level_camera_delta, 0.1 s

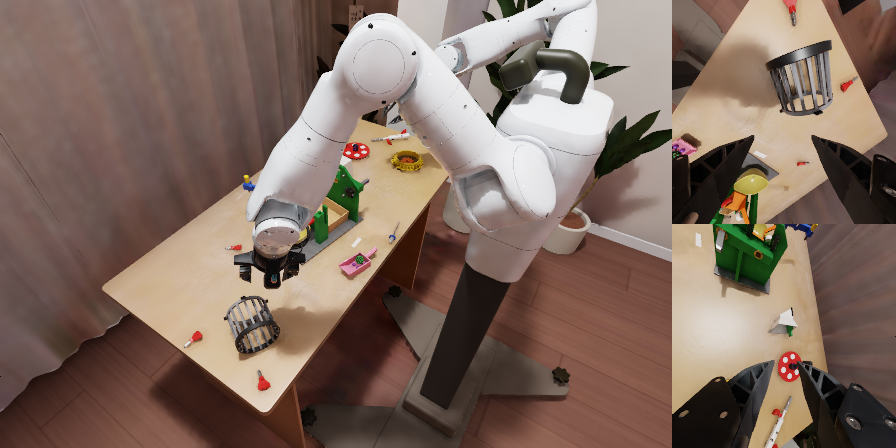R 176 634 1174, -63 78 4, -60 -52 61, 29. L -159 706 564, -21 96 20, -97 -17 -19, 74. Camera 856, 0 69 72, 100 0 0

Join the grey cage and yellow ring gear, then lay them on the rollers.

R500500500500500500499 L492499475502487502501
